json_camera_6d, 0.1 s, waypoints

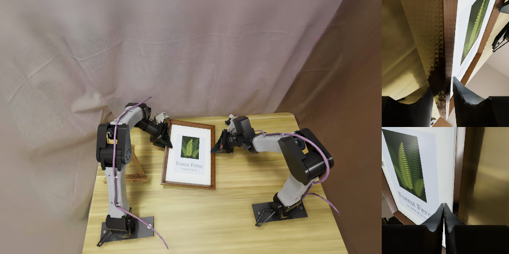R 105 108 964, -72 13 68, 67 41 62, 0. L -103 90 961, 74 49 45, 65 -35 -68, 23. Camera 917, -3 -51 -86
{"right": {"position": [0.105, 0.108, 0.964], "rotation": [0.196, -0.902, 0.384, 0.666, 0.410, 0.623], "gripper": 0.000}, "left": {"position": [-0.103, 0.090, 0.961], "rotation": [0.175, -0.794, 0.582, 0.648, -0.353, -0.675], "gripper": 0.023}}

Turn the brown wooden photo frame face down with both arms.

{"right": {"position": [0.105, 0.108, 0.967], "rotation": [0.209, -0.902, 0.377, 0.662, 0.414, 0.625], "gripper": 0.030}, "left": {"position": [-0.107, 0.109, 0.973], "rotation": [0.175, -0.774, 0.609, 0.676, -0.355, -0.645], "gripper": 0.036}}
